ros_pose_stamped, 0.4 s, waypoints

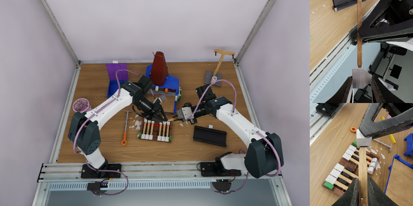R 209 -75 191, -8 85 -52, 90 28 33, 9. L 192 -14 215, -42 -74 -53, -13 -53 84, 20. Camera -146 26 968, 50 0 -87, -1 -100 -1
right_pose: {position: {x: 0.2093, y: -0.0748, z: 0.1908}, orientation: {x: -0.451, y: -0.747, z: -0.393, w: 0.288}}
right_gripper: {position: 0.0093}
left_pose: {position: {x: 0.1916, y: -0.0139, z: 0.2155}, orientation: {x: 0.859, y: -0.161, z: -0.157, w: 0.460}}
left_gripper: {position: 0.0197}

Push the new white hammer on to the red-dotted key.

right_pose: {position: {x: 0.2093, y: -0.0748, z: 0.1908}, orientation: {x: -0.451, y: -0.747, z: -0.393, w: 0.291}}
right_gripper: {position: 0.0000}
left_pose: {position: {x: 0.1915, y: -0.0161, z: 0.2144}, orientation: {x: 0.858, y: -0.162, z: -0.159, w: 0.461}}
left_gripper: {position: 0.0000}
